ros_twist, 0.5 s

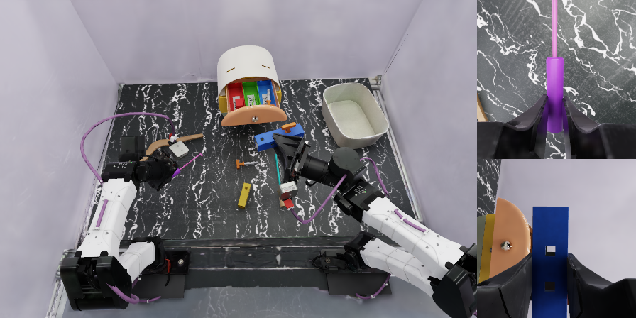R 245 -56 305, 41 91 -1, 0 1 100, 32. L 238 270 134, 48 -37 -80, -74 -66 -14, 16. Camera -178 25 951, 50 2 -86, 0 -100 -3

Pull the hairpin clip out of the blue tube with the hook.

right_twist: {linear: {x: 0.000, y: 0.000, z: 0.000}, angular: {x: 0.00, y: 0.00, z: 0.00}}
right_gripper: {position: 0.000}
left_twist: {linear: {x: 0.021, y: 0.053, z: -0.097}, angular: {x: -0.14, y: 0.12, z: 0.15}}
left_gripper: {position: 0.000}
